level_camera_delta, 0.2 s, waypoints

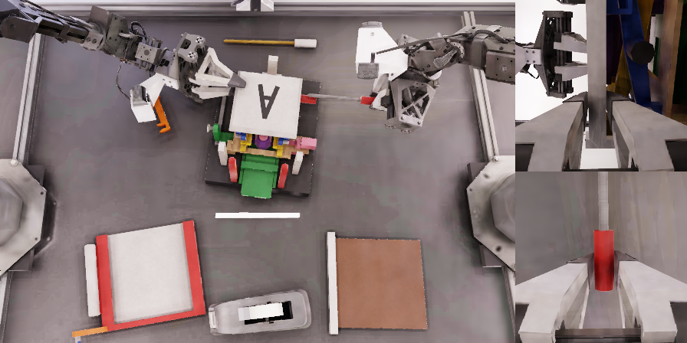R 220 717 351, -32 95 5, 12 -1 99, 13. L -23 708 371, 93 0 -37, -1 100 -3, 12. Camera 798, 1 96 30, 100 -1 0

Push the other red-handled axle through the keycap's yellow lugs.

R500500499500499500487 L502500496499503499488
